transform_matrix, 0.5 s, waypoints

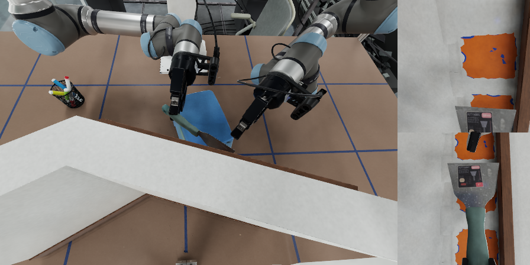R 588 -20 348, 98 -17 0, 0 0 100, 27. L 645 129 343, 69 -69 -21, 15 -15 98, 1. Camera 803 9 703, -41 7 -91, 6 100 5
right matrix: 0.173 0.003 0.985 0.588 0.985 -0.001 -0.173 -0.020 0.001 1.000 -0.003 0.348; gripper: 0.027
left matrix: 0.705 0.150 0.693 0.645 0.709 -0.154 -0.688 0.129 0.004 0.977 -0.215 0.343; gripper: 0.001

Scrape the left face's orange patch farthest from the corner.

right matrix: 0.171 0.005 0.985 0.607 0.985 0.003 -0.171 -0.021 -0.004 1.000 -0.004 0.348; gripper: 0.000
left matrix: 0.705 0.141 0.695 0.680 0.710 -0.157 -0.687 0.111 0.012 0.977 -0.211 0.345
